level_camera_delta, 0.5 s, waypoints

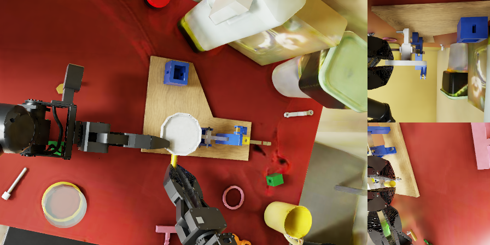R 292 796 -88, -15 68 72, -95 -31 10, 12. L 258 771 -32, 99 0 -10, 0 -100 0, 9. Camera 868, 37 93 1, 93 -37 0

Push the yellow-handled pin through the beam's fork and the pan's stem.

R501499508500500500488 L500500500500500500491
